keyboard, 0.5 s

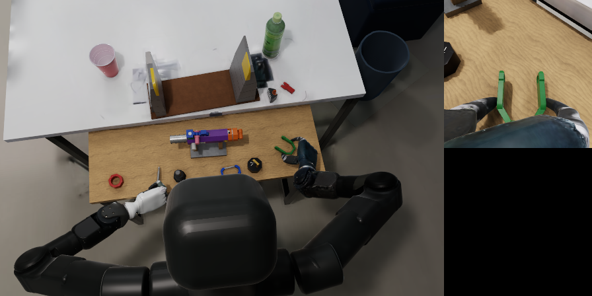R 219 1247 426, -64 66 41, 54 0 84, 53, tips -19 88 159, -25 160 173, -25 101 110, -42 106 103, -57 111 98. L -239 1247 277, -4 76 65, 100 8 -3, 15, tips 7 96 164, 3 128 176, 26 102 112, 42 102 104, 58 110 101. Camera 1219, -1 95 33, 100 1 0

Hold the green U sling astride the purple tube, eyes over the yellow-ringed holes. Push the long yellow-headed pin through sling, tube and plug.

R> a36 r53 w7 i7 q15 j20 x46 L> d69 r78 s7 i4 e2 l16 x15
